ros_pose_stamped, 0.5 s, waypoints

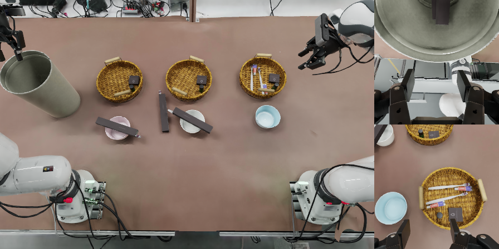R 484 -439 272, 6 41 -91, 99 -16 0, 60. L 423 688 371, -62 -1 -79, 4 -100 -2, 59. Camera -93 26 1054, 35 1 -94, 0 -100 -1
right_pose: {position: {x: 0.4841, y: -0.4395, z: 0.2715}, orientation: {x: -0.744, y: -0.633, z: -0.160, w: 0.140}}
right_gripper: {position: 0.0600}
left_pose: {position: {x: 0.4231, y: 0.6876, z: 0.3710}, orientation: {x: -0.945, y: -0.023, z: 0.326, w: 0.002}}
left_gripper: {position: 0.0595}

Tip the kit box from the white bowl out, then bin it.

right_pose: {position: {x: 0.4840, y: -0.4395, z: 0.2714}, orientation: {x: -0.744, y: -0.633, z: -0.161, w: 0.140}}
right_gripper: {position: 0.0603}
left_pose: {position: {x: 0.3908, y: 0.5187, z: 0.3415}, orientation: {x: -0.962, y: -0.149, z: 0.226, w: -0.025}}
left_gripper: {position: 0.0601}
